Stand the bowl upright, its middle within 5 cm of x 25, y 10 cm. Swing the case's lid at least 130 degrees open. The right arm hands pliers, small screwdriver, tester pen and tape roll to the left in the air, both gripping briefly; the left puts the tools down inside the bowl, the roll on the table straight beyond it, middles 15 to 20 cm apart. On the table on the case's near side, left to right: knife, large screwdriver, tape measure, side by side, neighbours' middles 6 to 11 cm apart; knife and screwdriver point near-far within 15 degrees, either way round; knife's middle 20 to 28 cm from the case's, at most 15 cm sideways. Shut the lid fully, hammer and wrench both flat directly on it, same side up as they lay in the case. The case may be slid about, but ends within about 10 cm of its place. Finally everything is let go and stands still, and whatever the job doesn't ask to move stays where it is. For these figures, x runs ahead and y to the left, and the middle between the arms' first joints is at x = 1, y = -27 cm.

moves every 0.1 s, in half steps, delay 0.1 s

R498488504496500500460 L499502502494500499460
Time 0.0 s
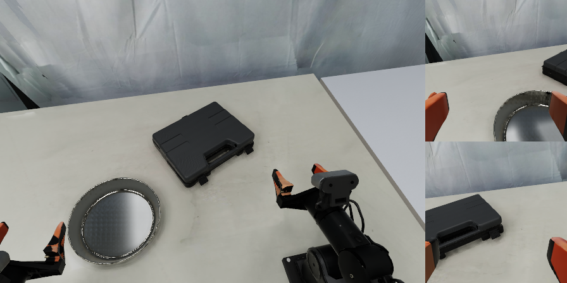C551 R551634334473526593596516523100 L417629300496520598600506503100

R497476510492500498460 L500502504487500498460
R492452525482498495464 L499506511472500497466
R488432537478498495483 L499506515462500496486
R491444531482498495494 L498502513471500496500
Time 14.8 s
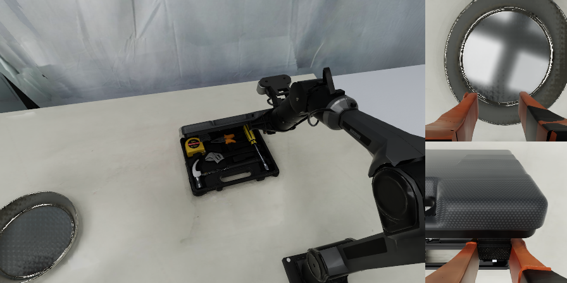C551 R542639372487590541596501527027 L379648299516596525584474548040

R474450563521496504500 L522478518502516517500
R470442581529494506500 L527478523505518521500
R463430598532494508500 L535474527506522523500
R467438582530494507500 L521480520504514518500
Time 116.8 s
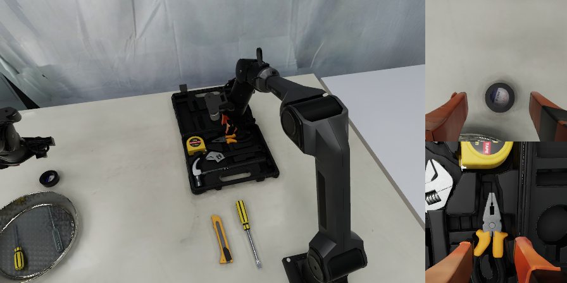C551 R516665393481598500476496597037 L381652355483590539592500540061

R488540494491496495500
R490532493493498496500
R491530491
R492530494
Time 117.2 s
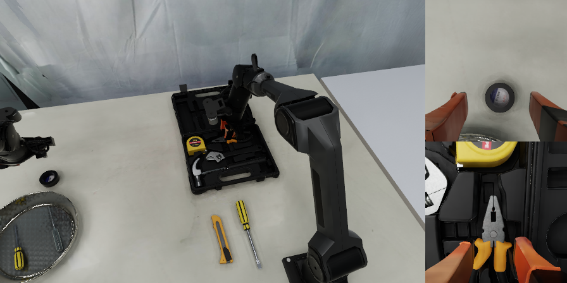C551 R515671393483598496475500597037 L381652355483590539592500540061

R492526494
R494526495
R494528495
R495528493
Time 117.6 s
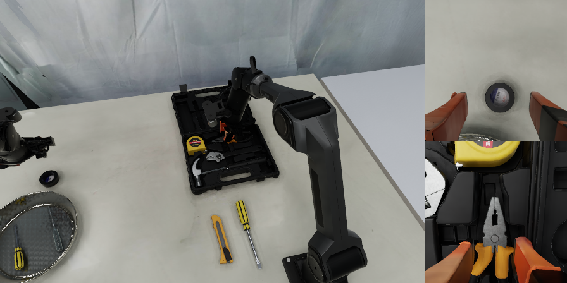C551 R515673393483598495475500597037 L381652355483590539592500540061

R496526491
R496526491
R496522491
R497520489
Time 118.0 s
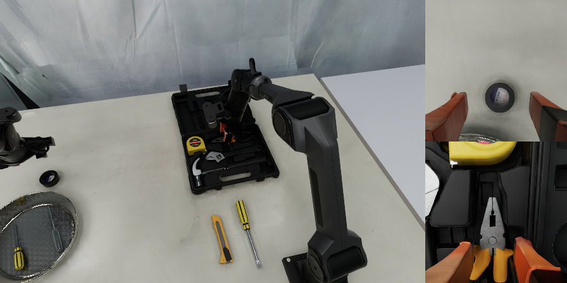C551 R515674393483598496476500597037 L381652355483590539592500540061

R497518489
R497516489
R494516490
R494516490
R496514491
R498508495
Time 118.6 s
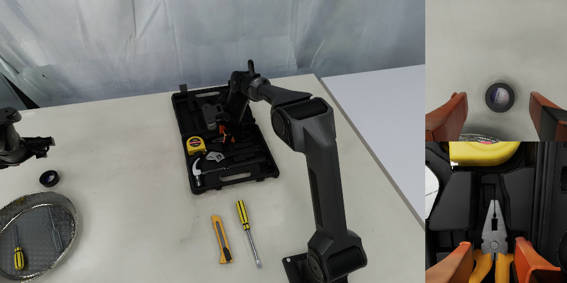C551 R514676393483598495475501597037 L381652355483590539592500540061

R499504497498500499462
R500500500500500500462
R500500500500500500476
R502500501500500500476
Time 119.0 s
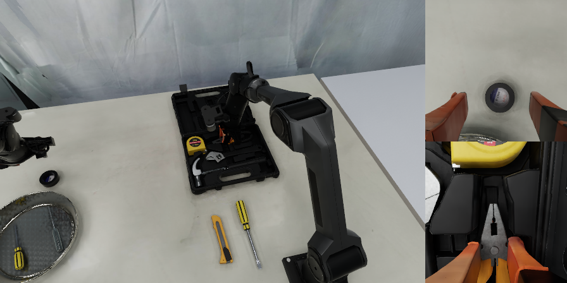C551 R514677392484598494475501597024 L381652355483590539592500540061

R501500498500500500476
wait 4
R500498500 L500498500
R500494500 L502498501503500499500
R499486502502498501490
R497480505504500502490
R495466509507500504490
R494454512511500505490
